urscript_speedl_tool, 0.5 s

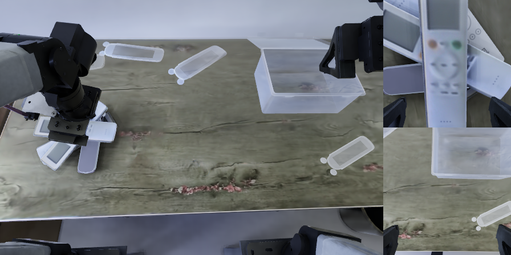R 266 255 252, -1 89 45, 100 -1 5, 90. L -237 453 249, -23 96 15, 10 -13 99, 75. Camera 557, 3 88 47, 100 -3 0

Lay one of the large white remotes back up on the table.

speedl(in_tool([0.000, 0.000, 0.000, 0.00, 0.00, 0.00]), a=5) # right
rq_move(0) # right
speedl(in_tool([0.002, -0.002, 0.056, -0.01, 0.01, 0.01]), a=5) # left
rq_move(42) # left
